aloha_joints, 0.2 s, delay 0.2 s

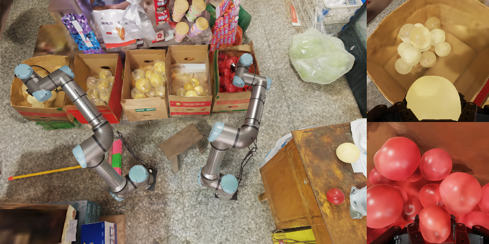R joints 78 -67 66 -106 -84 -141, 748 -290 131, 29 4 -96, -73 -63 -25, 50. L joints 137 -67 37 -78 -90 -179, 369 884 327, 21 22 -95, 72 -69 -1, 75. Camera -326 -33 1596, 41 5 -91, 11 -99 0
[2.389, -1.171, 0.648, -1.362, -1.572, -3.122, 0.85, 1.359, -1.169, 1.159, -1.845, -1.466, -2.459, 0.57]

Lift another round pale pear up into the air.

[2.389, -1.171, 0.648, -1.362, -1.572, -3.122, 0.52, 1.356, -1.178, 1.149, -1.830, -1.465, -2.461, 0.56]
